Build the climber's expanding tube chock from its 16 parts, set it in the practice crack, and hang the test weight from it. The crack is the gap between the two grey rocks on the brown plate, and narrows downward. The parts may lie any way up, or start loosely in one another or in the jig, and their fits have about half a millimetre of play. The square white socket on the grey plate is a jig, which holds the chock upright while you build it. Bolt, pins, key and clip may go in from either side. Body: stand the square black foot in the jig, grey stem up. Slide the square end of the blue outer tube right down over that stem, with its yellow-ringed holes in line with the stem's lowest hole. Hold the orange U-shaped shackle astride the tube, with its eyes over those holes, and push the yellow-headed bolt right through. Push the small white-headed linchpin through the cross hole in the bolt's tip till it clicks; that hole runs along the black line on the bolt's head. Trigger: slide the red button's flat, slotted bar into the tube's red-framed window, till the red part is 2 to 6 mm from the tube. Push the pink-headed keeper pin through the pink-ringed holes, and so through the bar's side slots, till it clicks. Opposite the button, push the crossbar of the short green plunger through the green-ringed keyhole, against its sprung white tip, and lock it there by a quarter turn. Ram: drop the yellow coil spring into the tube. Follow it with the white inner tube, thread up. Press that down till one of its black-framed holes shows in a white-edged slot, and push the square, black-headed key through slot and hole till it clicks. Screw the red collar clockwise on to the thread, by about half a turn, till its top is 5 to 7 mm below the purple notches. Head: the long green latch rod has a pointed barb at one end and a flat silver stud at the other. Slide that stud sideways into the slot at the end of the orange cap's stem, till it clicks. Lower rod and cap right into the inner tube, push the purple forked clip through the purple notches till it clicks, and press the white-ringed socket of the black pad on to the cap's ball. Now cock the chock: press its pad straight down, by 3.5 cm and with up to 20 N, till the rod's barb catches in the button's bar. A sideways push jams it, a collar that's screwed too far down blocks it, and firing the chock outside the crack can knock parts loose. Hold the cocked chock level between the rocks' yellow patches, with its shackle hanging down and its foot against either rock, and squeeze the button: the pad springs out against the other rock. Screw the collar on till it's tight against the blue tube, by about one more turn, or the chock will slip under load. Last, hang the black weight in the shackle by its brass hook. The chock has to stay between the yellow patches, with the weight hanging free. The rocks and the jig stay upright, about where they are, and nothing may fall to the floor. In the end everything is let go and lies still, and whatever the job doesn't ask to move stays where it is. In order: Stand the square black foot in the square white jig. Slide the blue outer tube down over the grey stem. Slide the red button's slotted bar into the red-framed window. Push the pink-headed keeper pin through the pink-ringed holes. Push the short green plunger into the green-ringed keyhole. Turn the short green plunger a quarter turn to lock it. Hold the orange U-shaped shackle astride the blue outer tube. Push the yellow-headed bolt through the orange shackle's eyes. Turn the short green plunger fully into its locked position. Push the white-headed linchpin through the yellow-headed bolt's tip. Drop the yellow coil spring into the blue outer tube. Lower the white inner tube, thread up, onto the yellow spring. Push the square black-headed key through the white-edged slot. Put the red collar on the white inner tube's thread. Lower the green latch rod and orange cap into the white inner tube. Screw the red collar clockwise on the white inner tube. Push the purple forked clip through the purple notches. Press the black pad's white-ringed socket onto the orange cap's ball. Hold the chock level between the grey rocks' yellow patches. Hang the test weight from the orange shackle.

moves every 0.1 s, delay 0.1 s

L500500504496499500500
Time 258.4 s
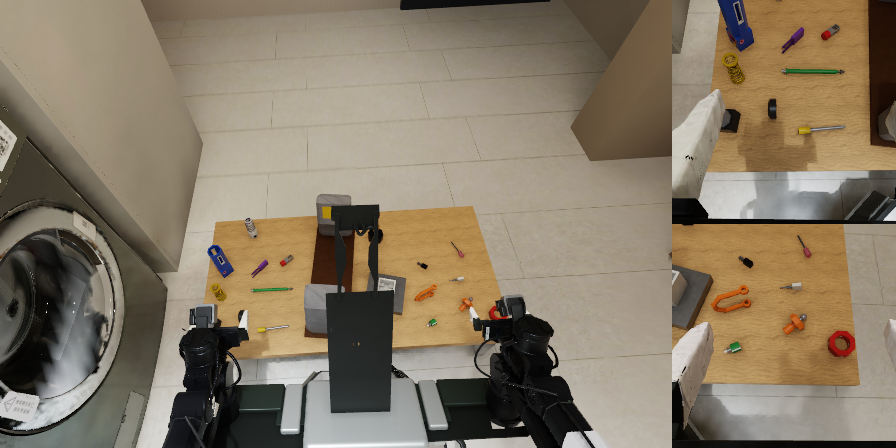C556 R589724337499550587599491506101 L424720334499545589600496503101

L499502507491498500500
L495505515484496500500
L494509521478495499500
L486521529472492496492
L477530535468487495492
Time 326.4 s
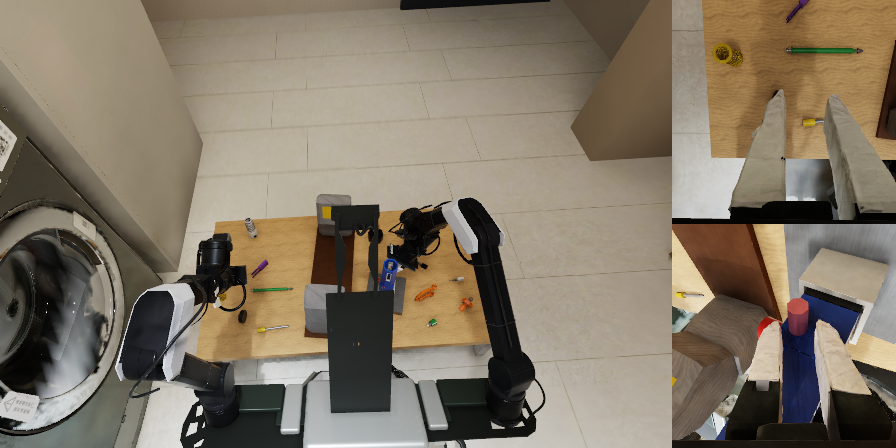C556 R531768384447583482584549476019 L424724364497581558600500505025

R513488505503496501500
R513492502505493501500
R517492498507487502500
R521489495509482504500
R526485493510478506500
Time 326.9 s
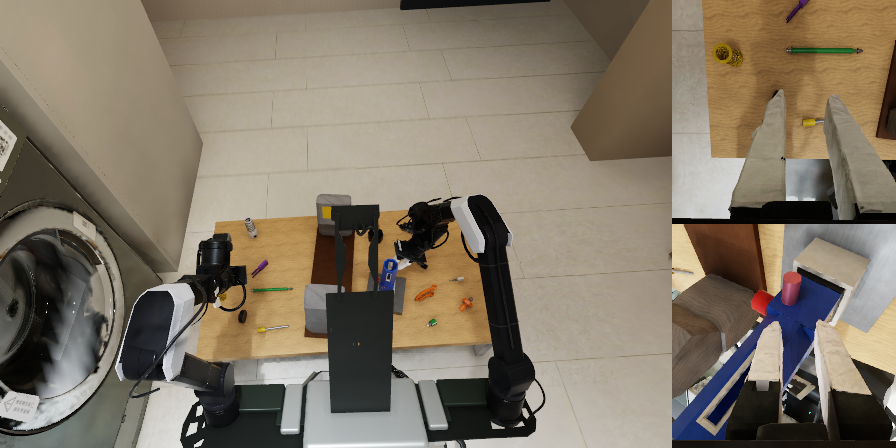C556 R536763385447582482584553491019 L424724364497581558600500505025

R529483491512475507500
R530480489513474508500
R530478488513474509500
R528479486513475510500
R526482486513476511500
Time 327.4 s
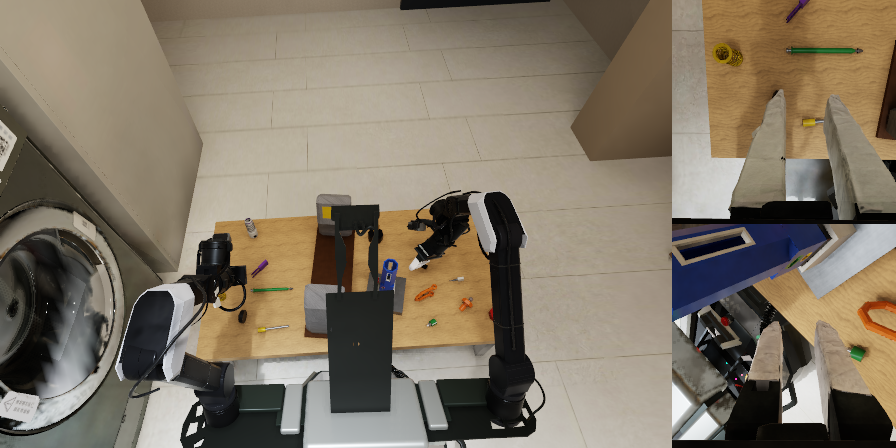C556 R550753379445579473563561548019 L424724364497581558600500505025

R524492487513476512506
R523501488514476513506
R523519489514477513505
R523534488513478513500
R524546485513479514500
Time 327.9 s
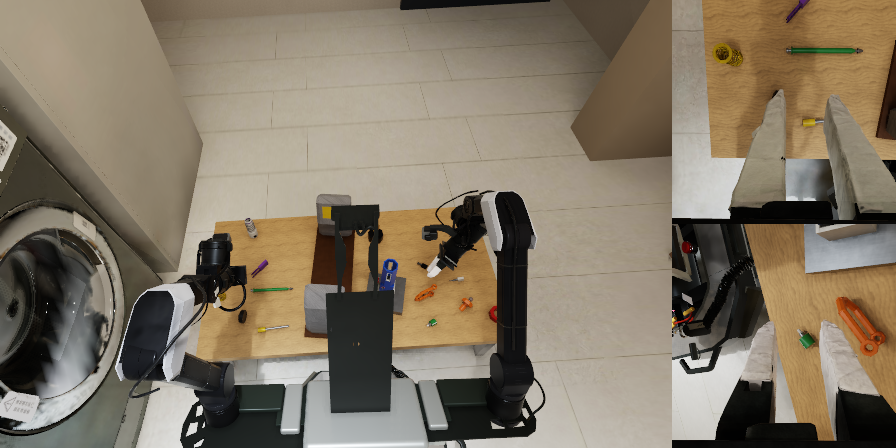C556 R560753373440573467515551584026 L424724364497581558600500505025

R525549483515480515500
R525547479515481515500
R525545477516481516500
R522539476515484514500
R520535476513487512500
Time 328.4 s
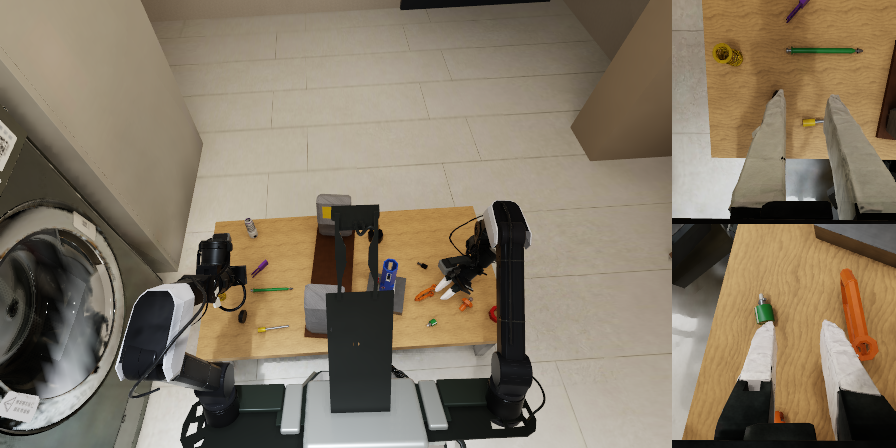C556 R570774364434565462467520592026 L424724364497581558600500505025

R514528479511490510500
R510523482509493508500
R502517487505497504500
R496512491
R496506496
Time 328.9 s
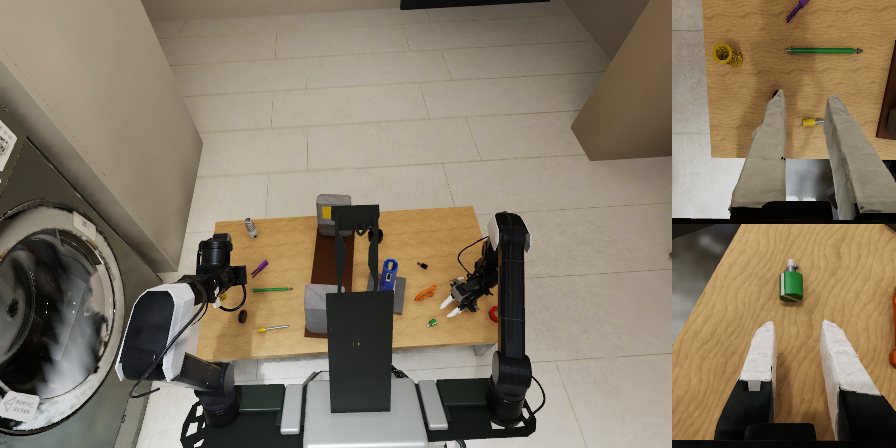C556 R575785356430561463452500588026 L424724364497581558600500505025

R498502498
hold
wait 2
R494505496
R487510492499500501500
R482512488
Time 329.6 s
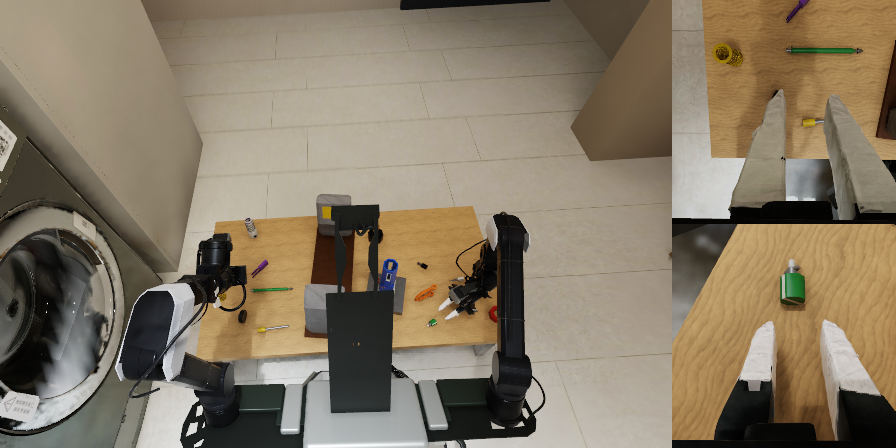C556 R573788355430562464454499589026 L424724364497581558600500505025

R481515487
R485512489
R490508492
R495504496
R498502498
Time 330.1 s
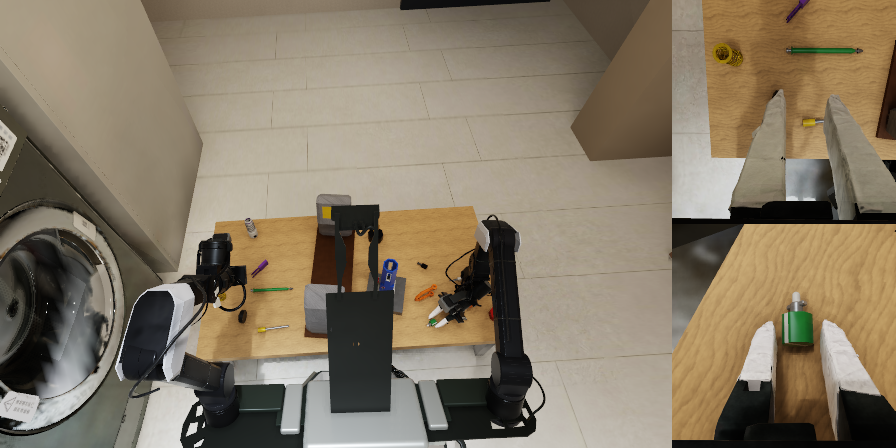C556 R566793351430561463453500588026 L424724364497581558600500505025

R500501499500500501473
R500501499500500500473
R501501499500500500483
R501500500500500500483
R501500500500500500483
R500490500
R500480500
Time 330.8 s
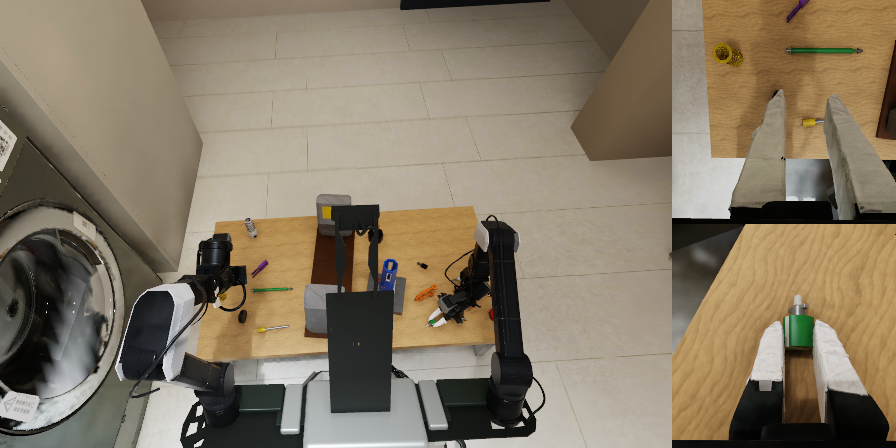C556 R566793350429560463453500588017 L424724364497581558600500505025

R500476501
R500477502
R500487500
R501494500
R501498500
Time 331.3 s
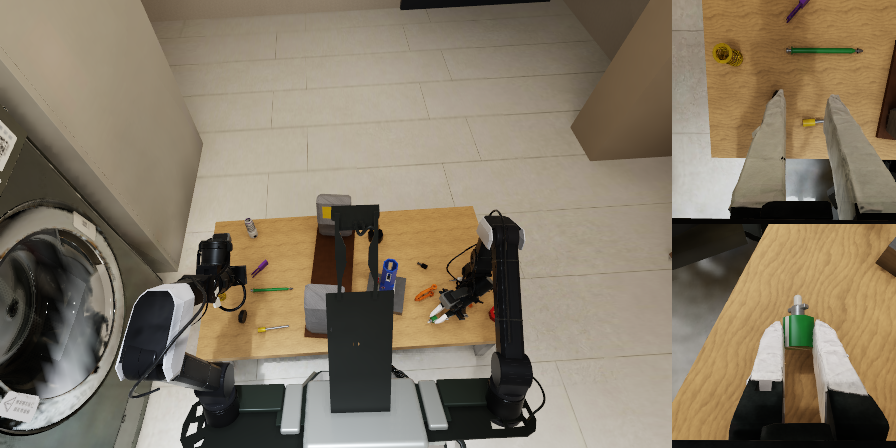C556 R565785351429560463453499588017 L424724364497581558600500505025

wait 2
R498495504497503499490
R496491508494506499490
R491483515489511498490
R487477522486516497490
R482472528483518497490
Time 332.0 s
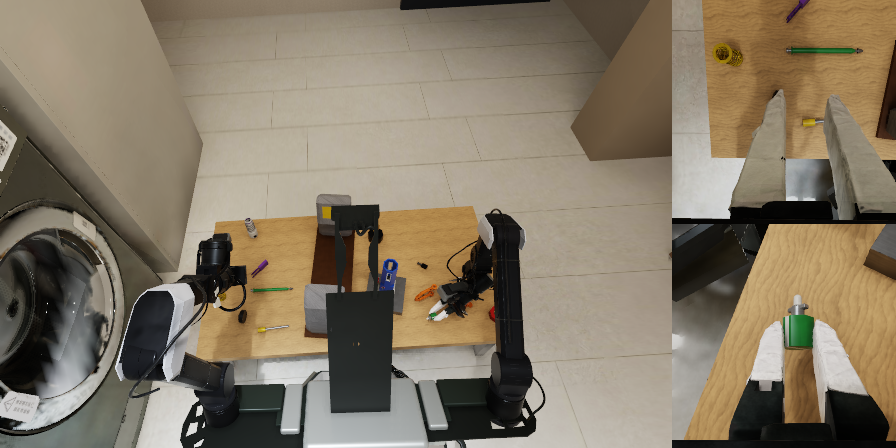C556 R563781353426557464466515593017 L424724364497581558600500505025

R480470529480520497490
R479478530478520498490
R479487529477519498490
R480497525478516498490
R481502521479514499490
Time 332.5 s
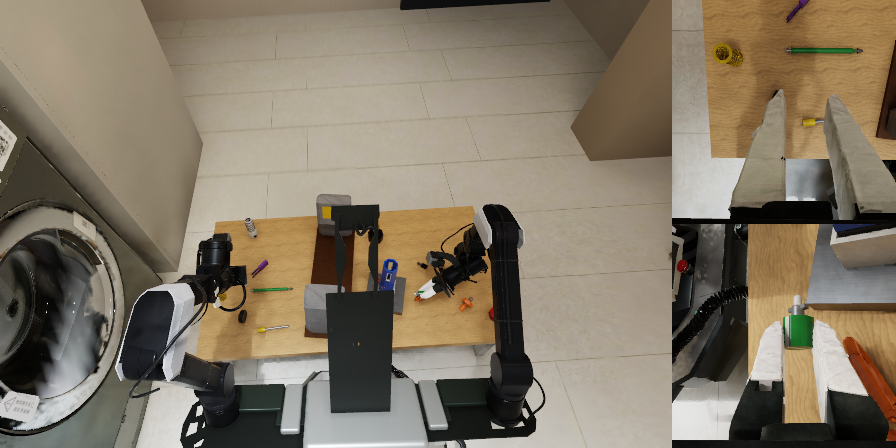C556 R554770366418549472503553585017 L424724364497581558600500505025

R480503517484511500490
R479502514489507500490
R480500510496503501490
R483499507
R490499503
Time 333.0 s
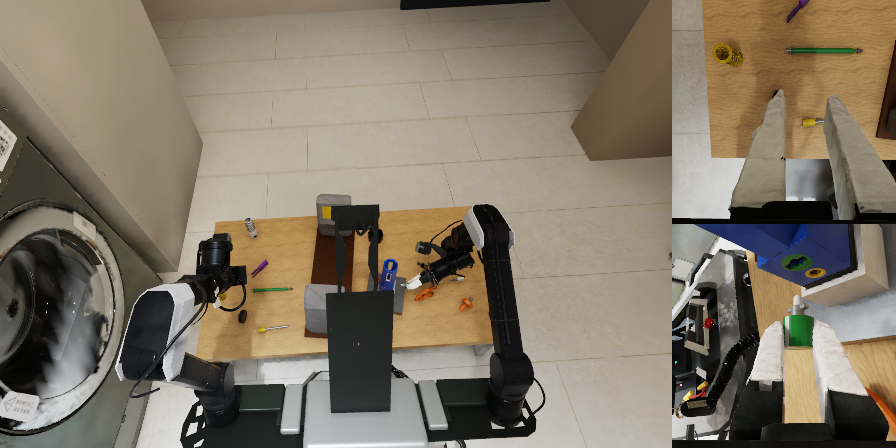C556 R545771373414544474515571569017 L424724364497581558600500505025

R495499501
R498499501
R498499501
R498499501
R498500501
R498500501
hold
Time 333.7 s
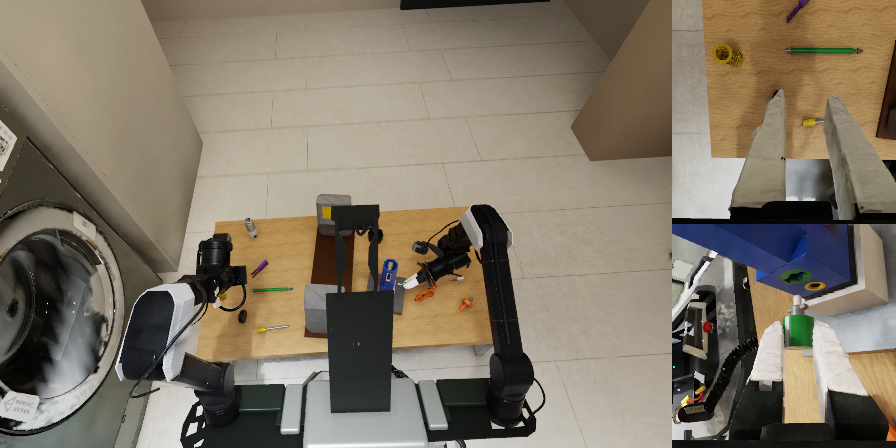C556 R544771373414544474515571569017 L424724364497581558600500505025

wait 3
R497500501
R493499502499501501490
R492499502
R494500501
R495500501
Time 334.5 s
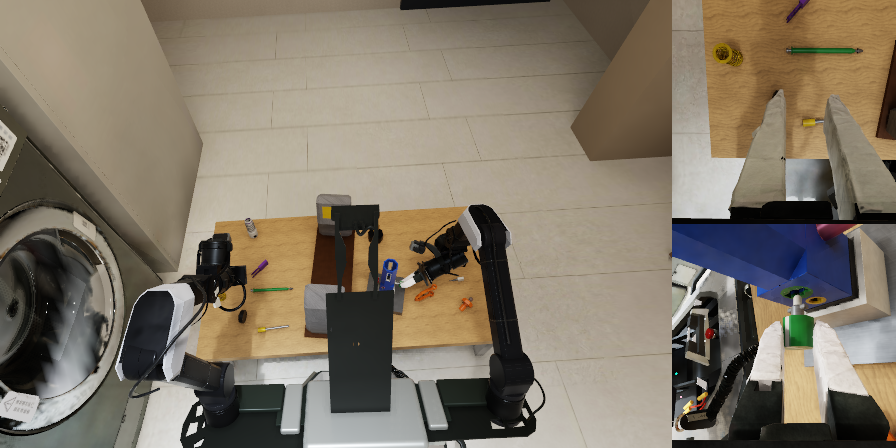C556 R541771374413542474515571568017 L424724364497581558600500505025

R495500501
R495500500
R496500500
R498500500
hold
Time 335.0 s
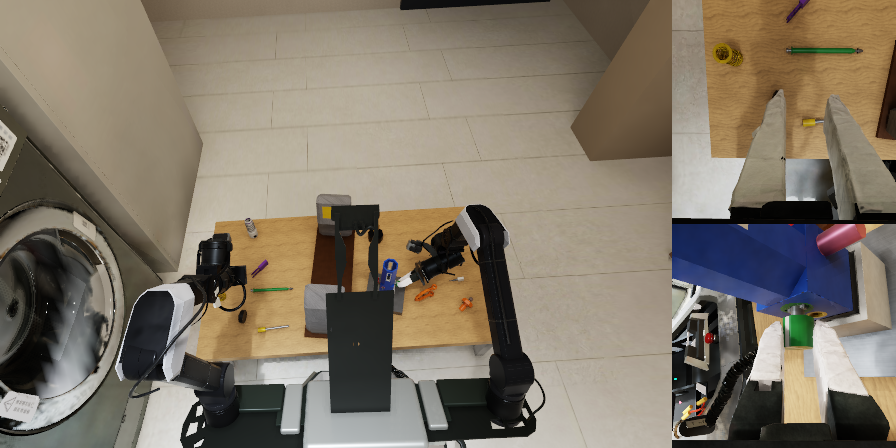C556 R539771374413542474515571568017 L424724364497581558600500505025

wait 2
R498500501
R497500501
R496500501500499500490
R496500501499498499490
R497501501
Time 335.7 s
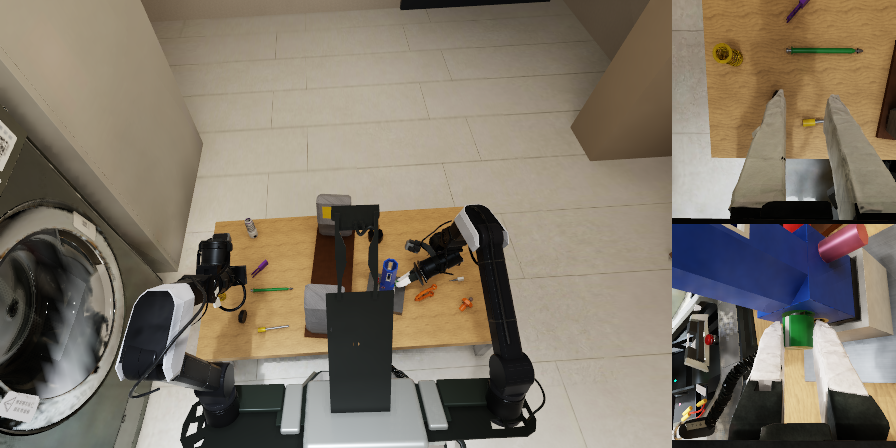C556 R538771375413543474514571569017 L424724364497581558600500505025

hold
hold
hold
hold
R500501500504500499490
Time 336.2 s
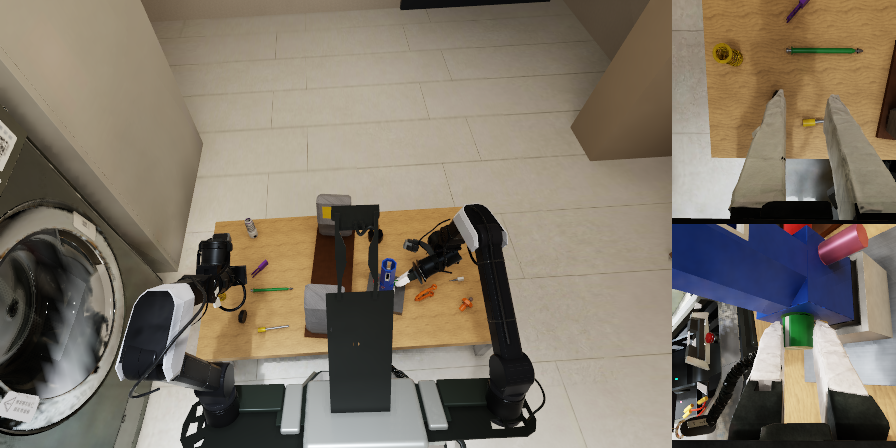C556 R537771375414543473514572568017 L424724364497581558600500505025

R500500500508500499490
R500500501517500497490
R500500501522499495490
R500500501526499494490
R500499501526500495490
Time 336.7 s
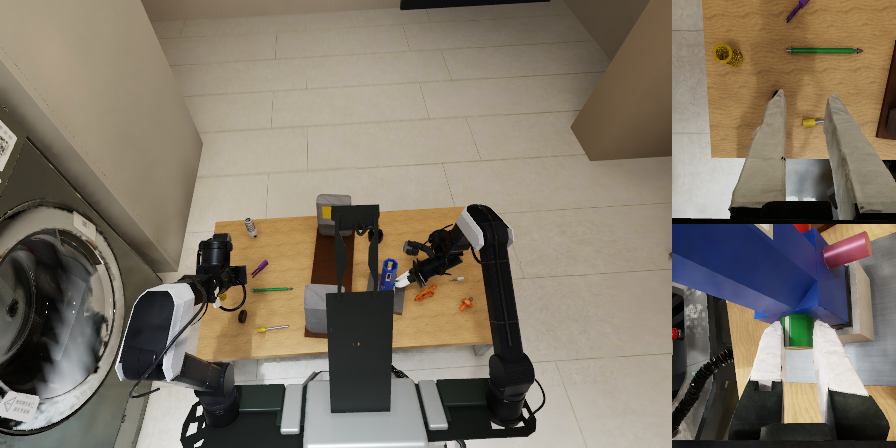C556 R537771375416552483517553583017 L424724364497581558600500505025

R500499501527499494490
R500499501526499494490
R500499501523499495490
R500499501520500496490
R500499501514500497490
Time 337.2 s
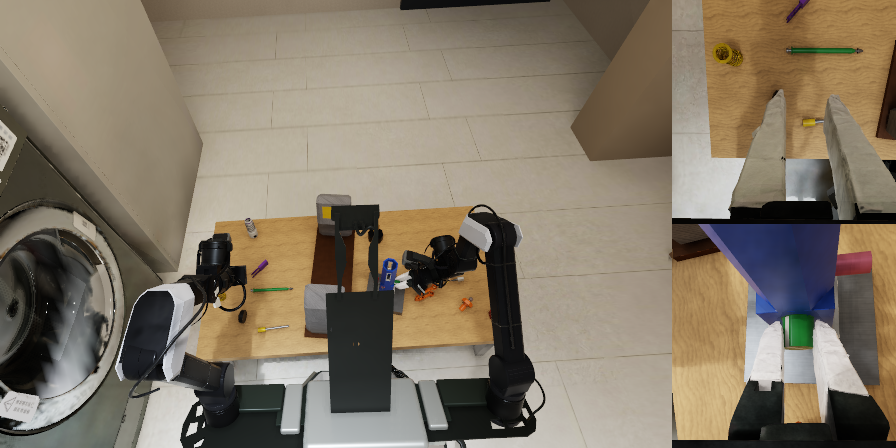C556 R537771375421561506519514597017 L424724364497581558600500505025

R500499502510500498490
R500499502506500499490
R500499502503499499490
R500499502
hold
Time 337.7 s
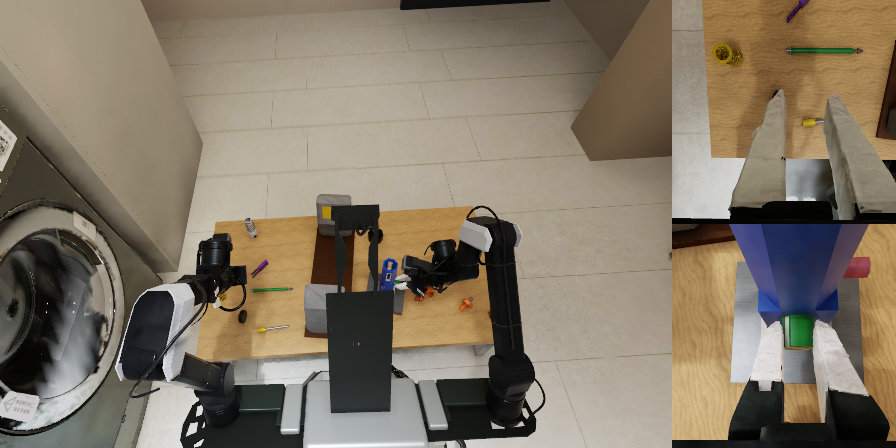C556 R537771375422562513519503598017 L424724364497581558600500505025

hold
hold
R500500501501500500514
R500500500500500500508
R500500500500500500505
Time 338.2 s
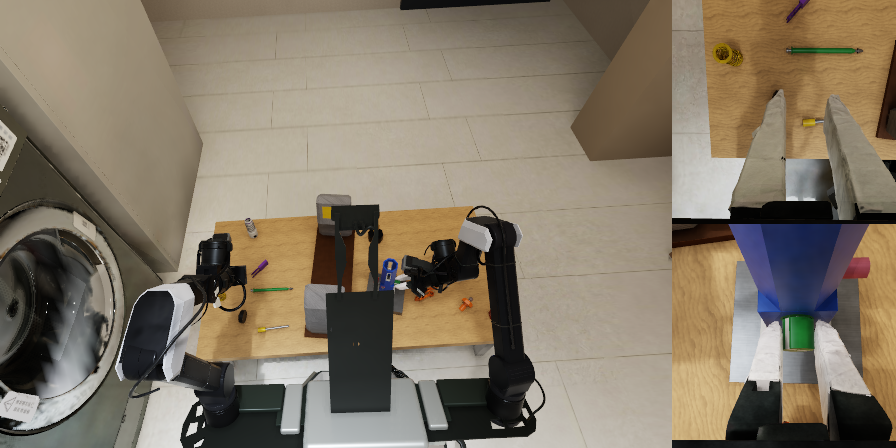C556 R537771376422562513518503598023 L424724364497581558600500505025

R500501498
R506496497
R513491496
R516488497
R518488497
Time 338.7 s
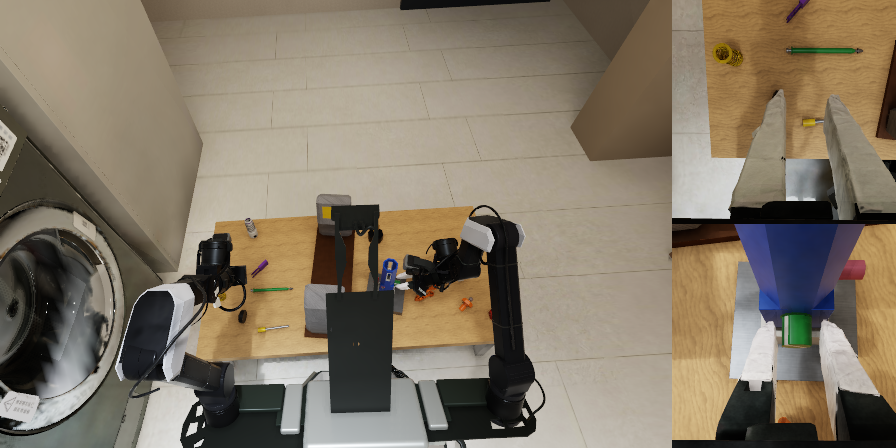C556 R539769375422561513517502598025 L424724364497581558600500505025

R512489496495501501500
R506490496491501503500
R503482497486501507500
R503473498482501509500
R505473502478503511500
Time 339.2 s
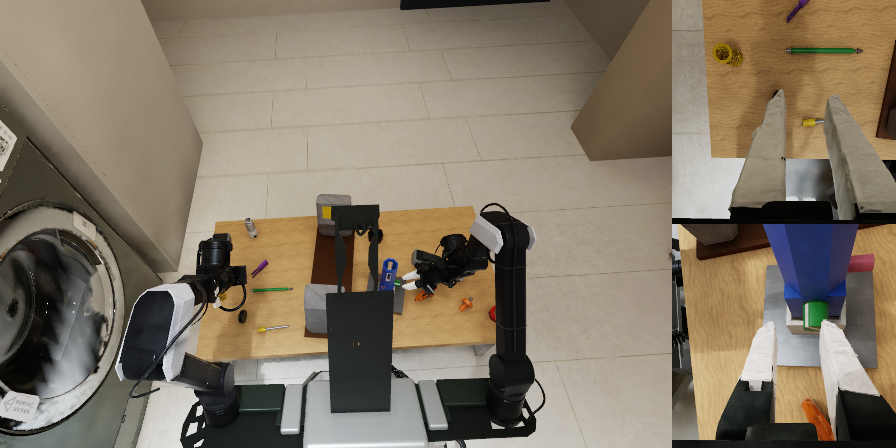C556 R542762372418557502516519597025 L424724364497581558600500505025

R506476505474505513500
R508503508475506513500
R508529510477507512500
R509539505480507509500
R509535503483507507500
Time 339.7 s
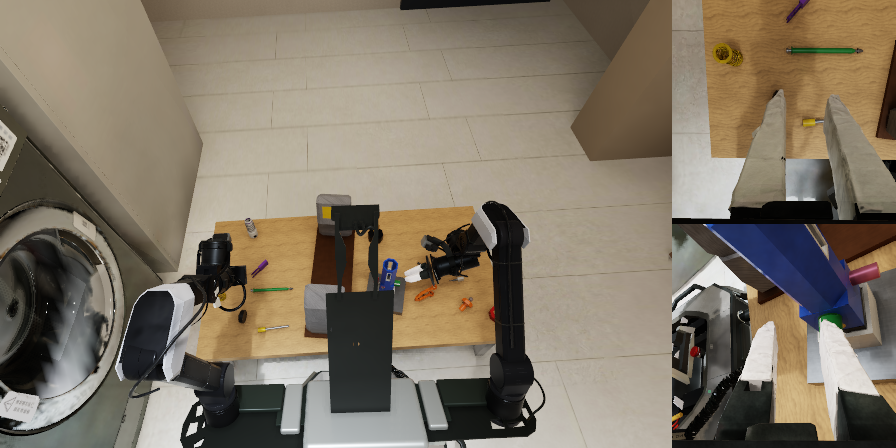C556 R543760374407535490513558580025 L424724364497581558600500505025

R508523503489505505500
R506516502493504504500
R504508501496503502500
R503503501
R503501501
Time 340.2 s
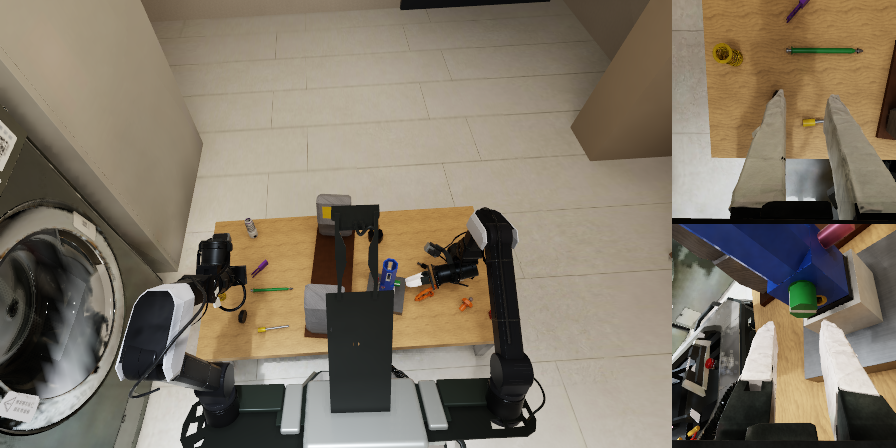C556 R545768375404527491513570570025 L424724364497581558600500505025

R503501501
R503500501
R502500501
hold
hold
hold
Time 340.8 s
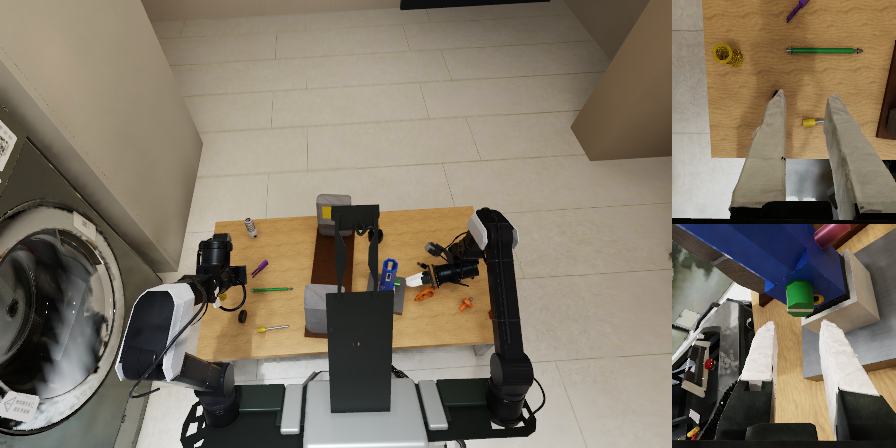C556 R546768375404527492514570570025 L424724364497581558600500505025

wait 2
R493502500
R486504500499500501500
R482504497
R480504496
R484503496
R486503496
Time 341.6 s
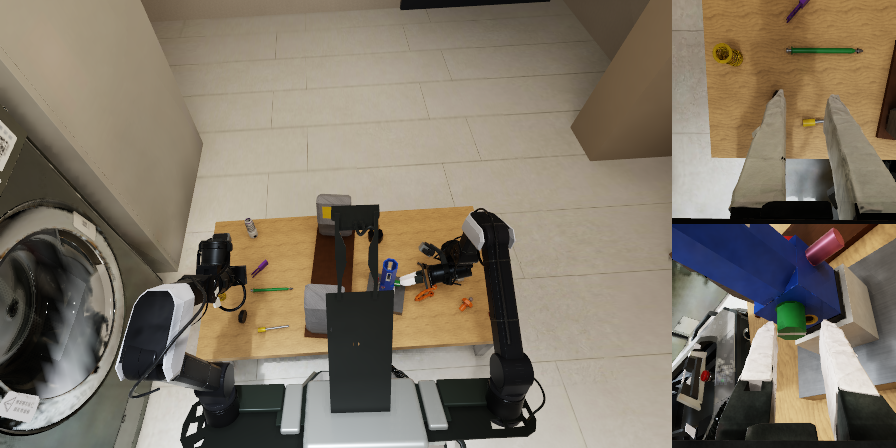C556 R540770377404526493514571569025 L424724364497581558600500505025

R492502496
R495501496
R498501497500500501474
R498501497500500500474
R498502498500499500482
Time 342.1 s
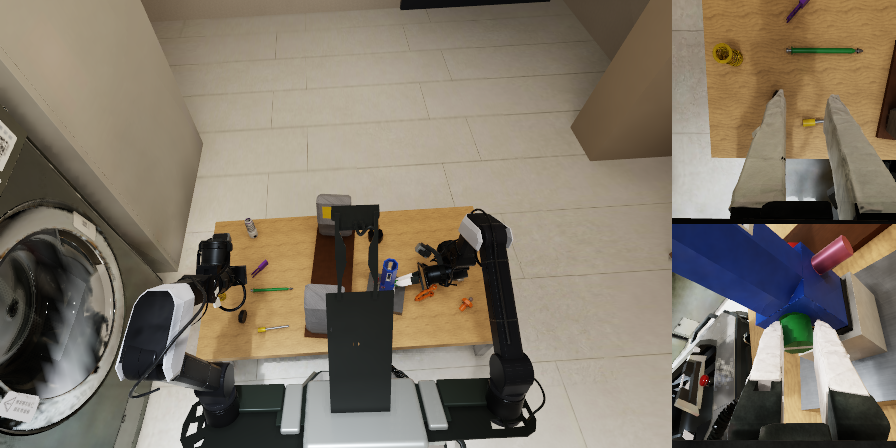C556 R538770376403525494514570570018 L424724364497581558600500505025

R498501498500499500482
R498502497499499500482
R498502497503500499490
R499502498508500498490
R499501499516499496490
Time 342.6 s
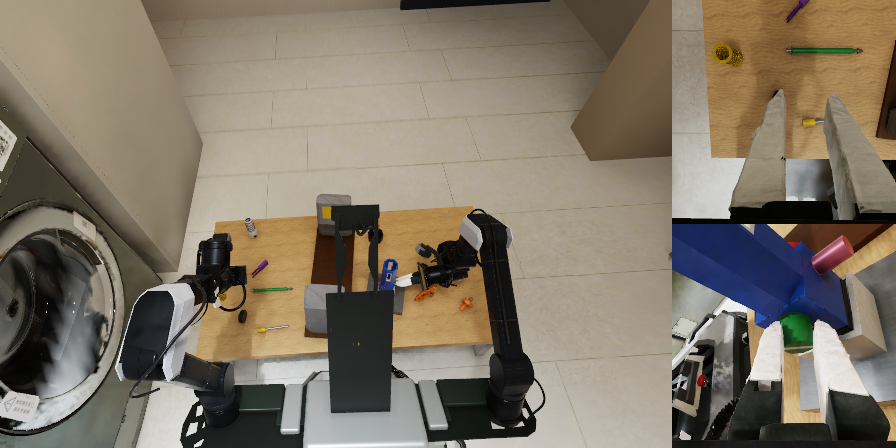C556 R538770376403525495514568572018 L424724364497581558600500505025

R499502499521500494490
R499502500525500493490
R499503499526500493490
R499503499525500493490
R499504499525501493490
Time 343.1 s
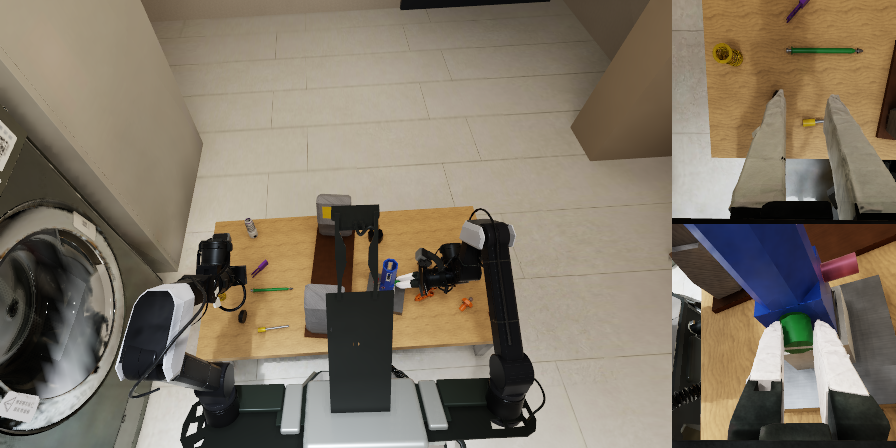C556 R538770376406533506518535592018 L424724364497581558600500505025

R499504499522501493490
R500504499518501494490
R500505500512501496490
R500505500508500497490
R500505501504500497490
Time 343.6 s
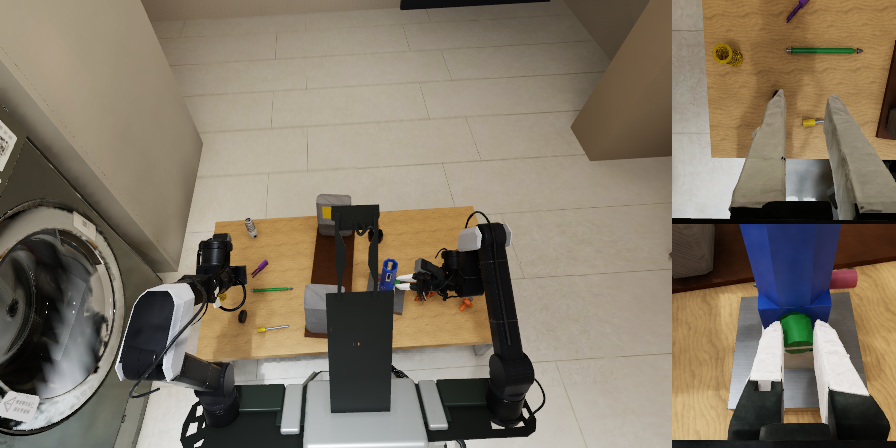C556 R538770375408535518521503598018 L424724364497581558600500505025

R500505501
R500504501
R500505501
R500505501
R500504501
R500504501
R500504501
R500505501
R500505501
R500504501
R500505501
R500505501
R500502501500500499514
R500500500500500500508
R500500500500500500505
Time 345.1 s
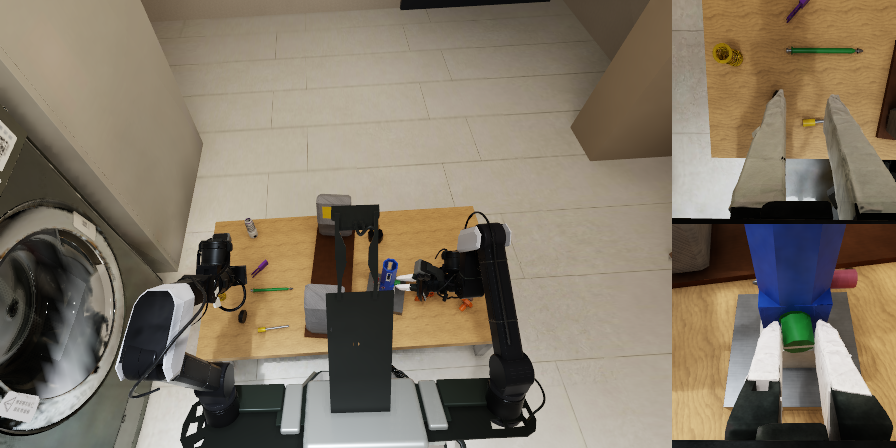C556 R538770375409537519521501598023 L424724364497581558600500505025

R500498500
R507495499
R514492498
R519491498
R520490500
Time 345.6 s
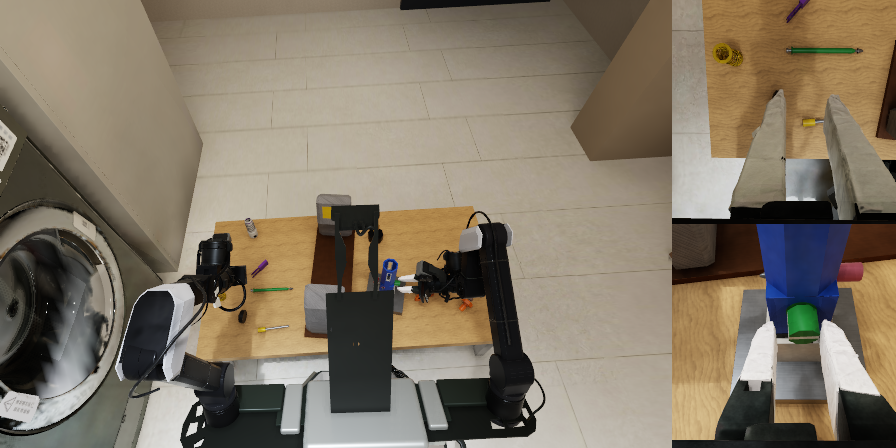C556 R540770374409536518520502598026 L424724364497581558600500505025

R513493502497503500500
R506496504492504499500
R502497506485507499500
R501495510480510498500
R500492512476513497500
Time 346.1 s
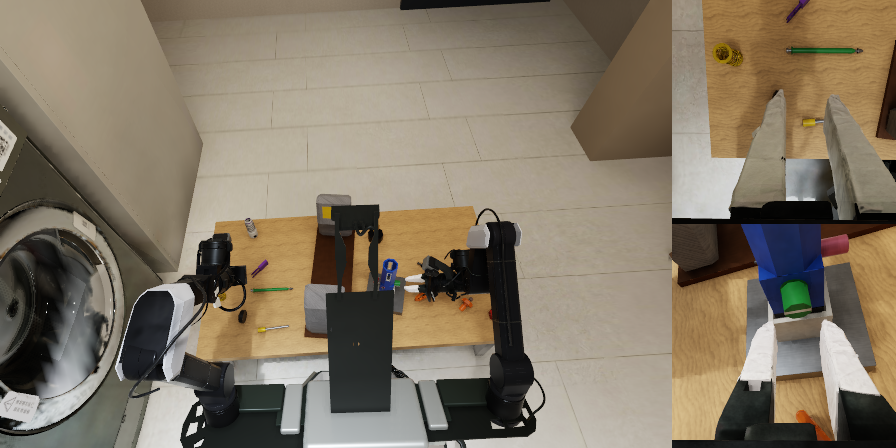C556 R545769374411542518529519594026 L424724364497581558600500505025

R498490511473515497500
R499488510473516497500
R500487508473516496500
R501485507474517496500
R502483506474519495500
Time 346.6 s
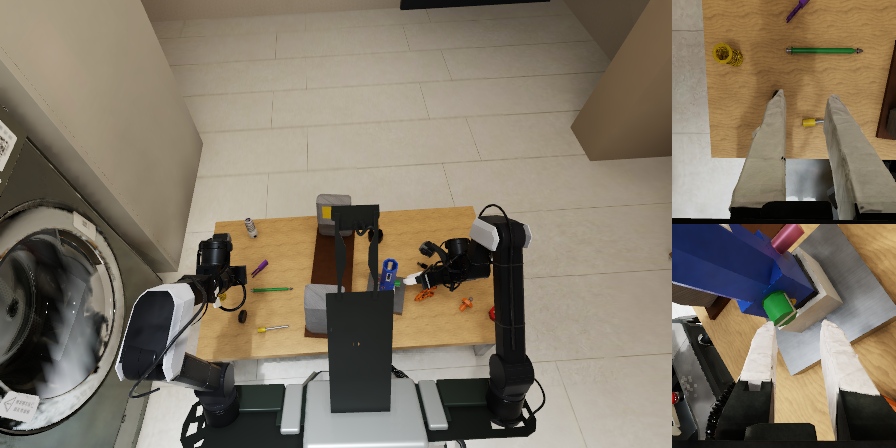C556 R545767377421560516556558559026 L424724364497581558600500505025

R504484503475520494500
R504484502476520494500
R505491500476520494500
R505497500477521493500
R506504499477522492500
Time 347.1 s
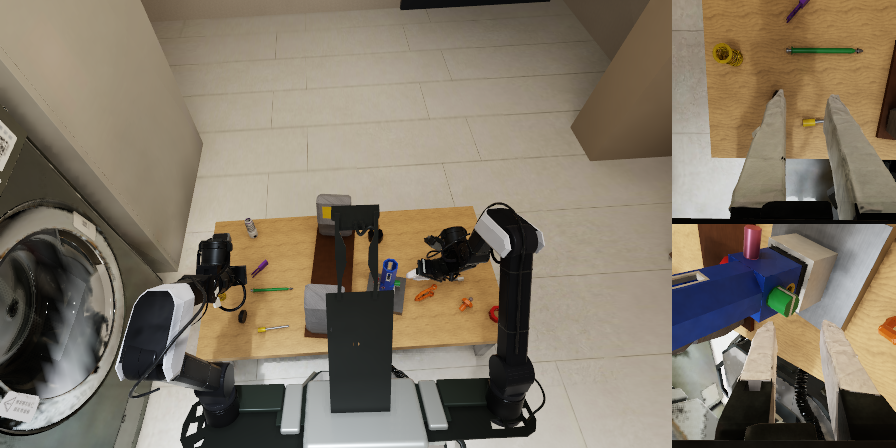C556 R548763376437577511577564500026 L424724364497581558600500505025

R507508498478523492500
R508511498479524490500
R508514496479524489500
R507514495480524489500
R508513495481525489500
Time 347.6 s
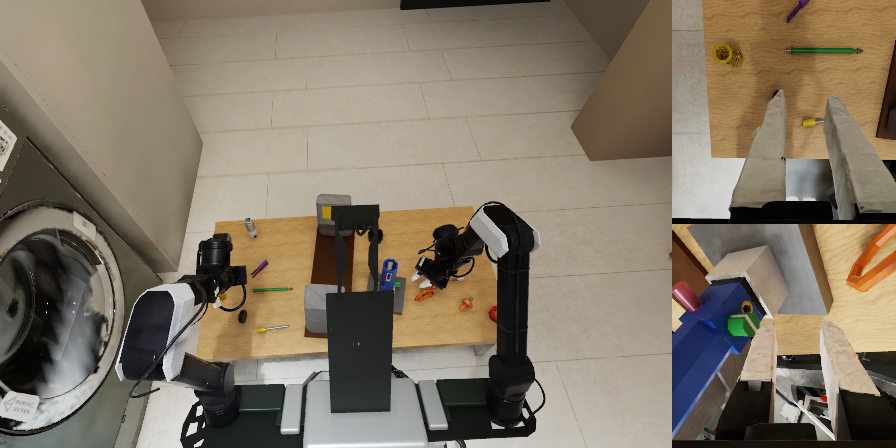C556 R553769374456590501573536443026 L424724364497581558600500505025

R508511496484523489500
R508510496486521488500
R506509497490518490500
R504508498492515492500
R500510498496508496500
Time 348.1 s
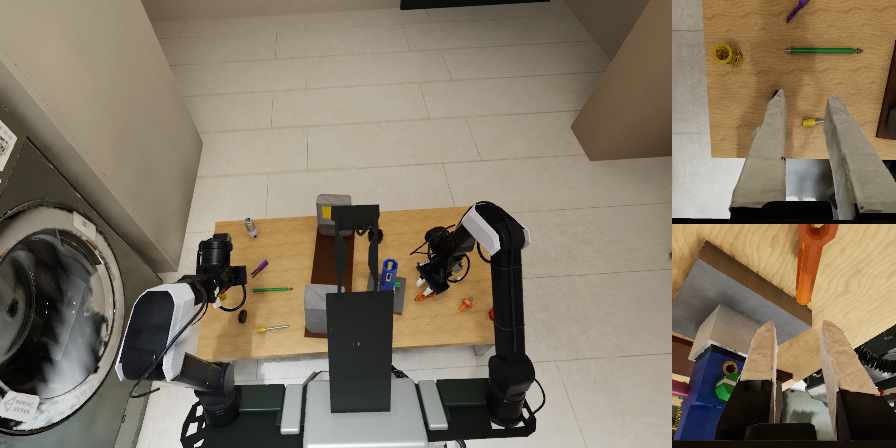C556 R558776371475596491548504412026 L424724364497581558600500505025

R497512500
R497507501
R499502501
hold
R499498502
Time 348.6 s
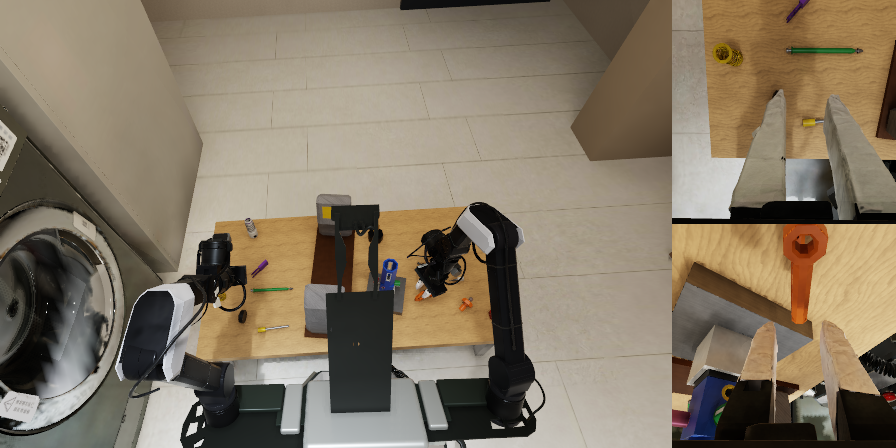C556 R557779370477597489544501410026 L424724364497581558600500505025

R499498502
R499498502
hold
R498507500
R496516499499500499500
R495523495
R494525494
R496519497
R497513497
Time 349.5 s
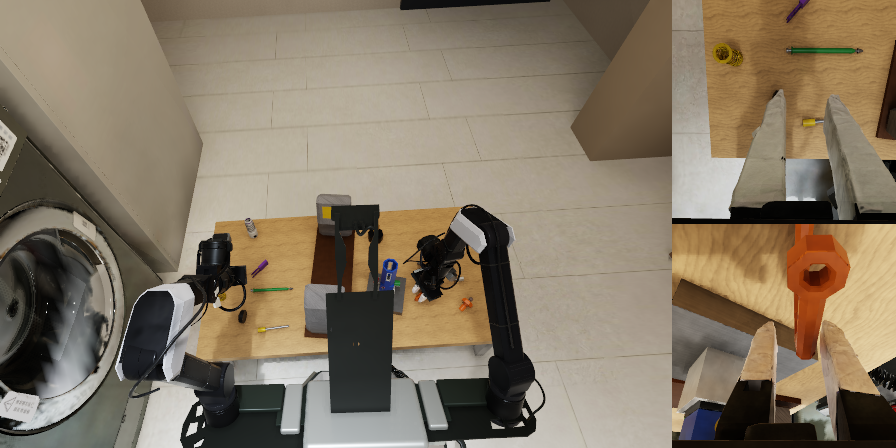C556 R555787370478597489544500410026 L424724364497581558600500505025

R498506499
R499502500
R500501500500500500474
R500501499499500500474
R500501500499500500488
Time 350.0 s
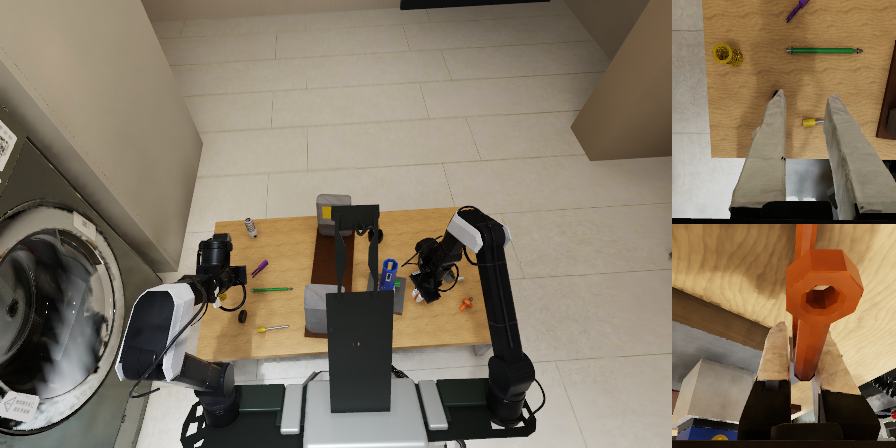C556 R555789369478597489544500410010 L424724364497581558600500505025

R501501499499500500491
R501501499500500500491
R501501499500500500491
R500490500
R500480500
R500475501
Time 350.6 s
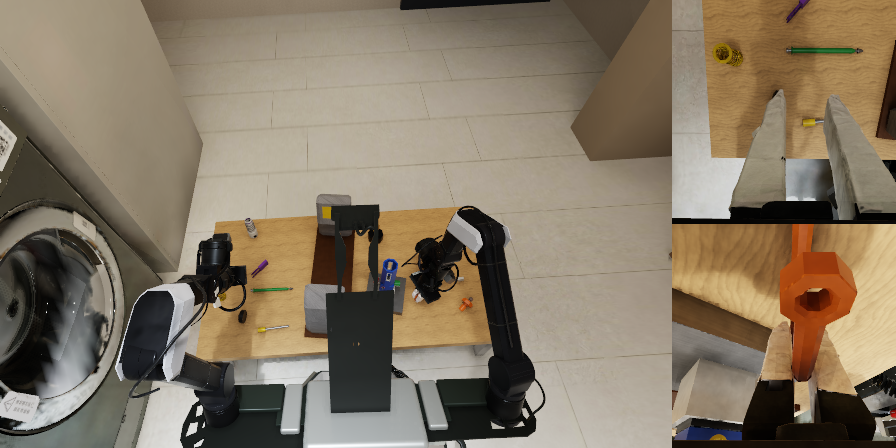C556 R555788369478597488544499410009 L424724364497581558600500505025

R499475503
R499486501
R499494501
R499497500
R499498500
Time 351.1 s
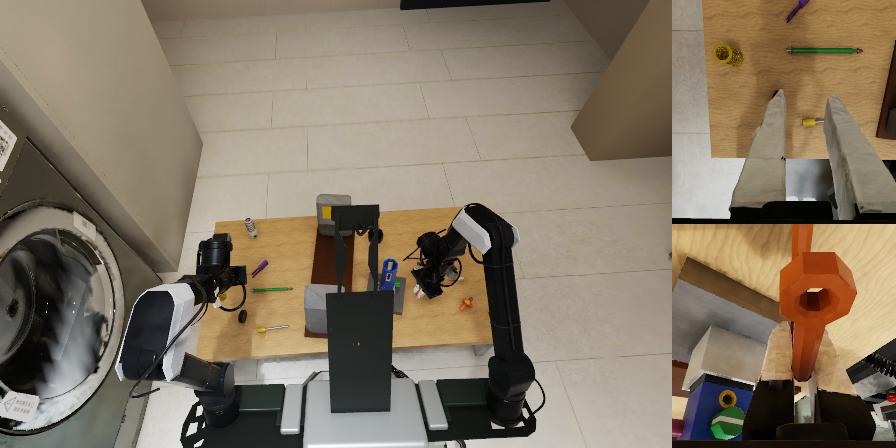C556 R555781370477597489544500410009 L424724364497581558600500505025

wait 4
R503499498500495499491
R505500498501490499491
R508500497502482499491
R511501496502476498491
R514501494501471498491
R515501495501467499491
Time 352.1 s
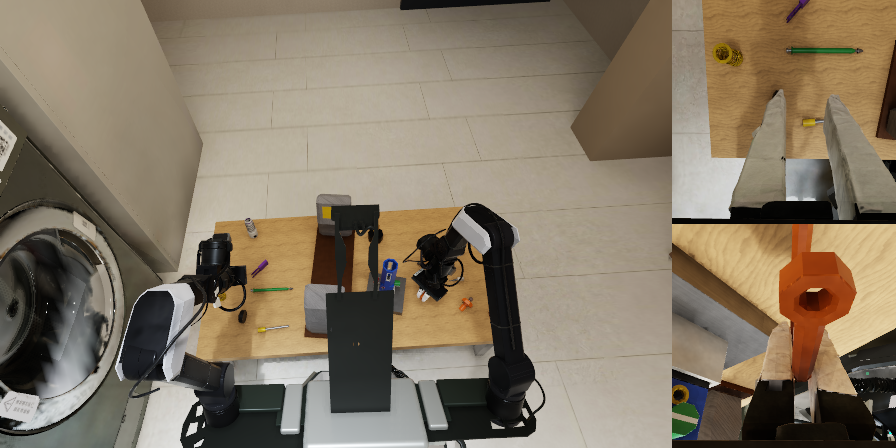C556 R558781366484597484570500429009 L424724364497581558600500505025

R516501495499467500491
R517501495498468500491
R515501496498473500491
R512500496498477501491
R510500497498481501491
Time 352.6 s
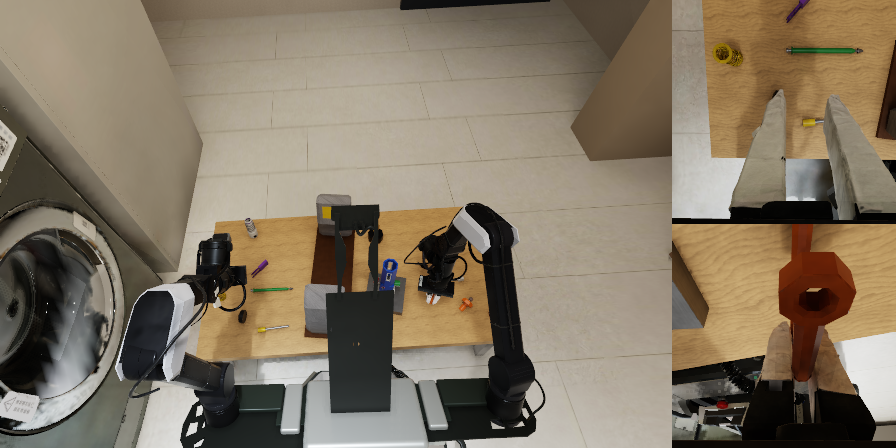C556 R565781363495597476598500479009 L424724364497581558600500505025

R509501498498484501491
R508507499498486501491
R508512499499488501491
R505516499499494500491
R503517501
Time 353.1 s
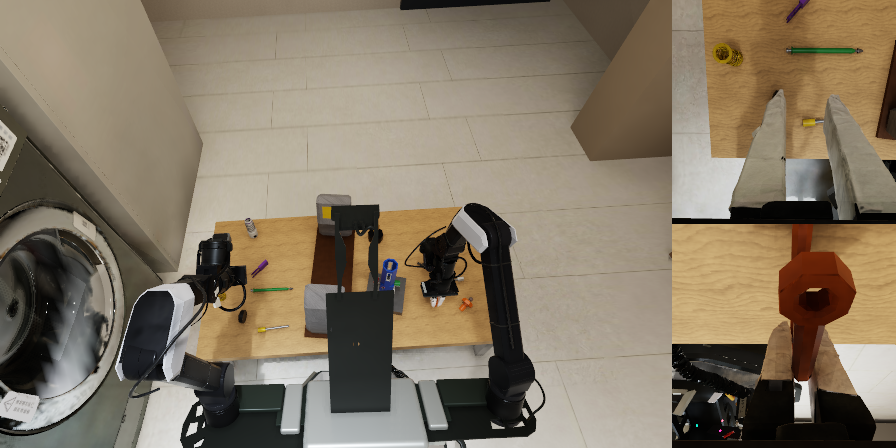C556 R568783361500596473600501506009 L424724364497581558600500505025

R502514501
R502510502
R501508503
R501507504
R502505503
